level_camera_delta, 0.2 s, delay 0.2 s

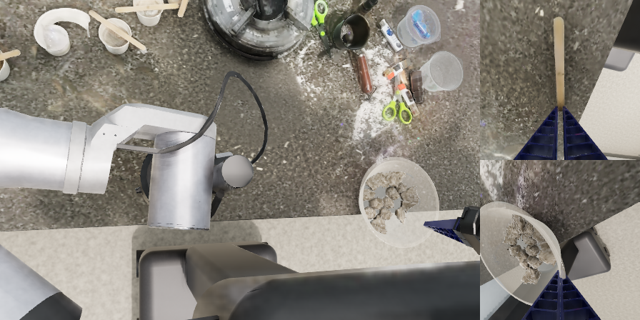R 555 654 -34, -32 93 20, 78 38 -49, 3. L 30 688 25, 1 100 -4, 30 -4 -95, 9. Camera 734, 24 96 12, 97 -24 0

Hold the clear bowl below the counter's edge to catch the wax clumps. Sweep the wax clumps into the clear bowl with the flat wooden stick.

R500503553500498499497 L472507508503501501491
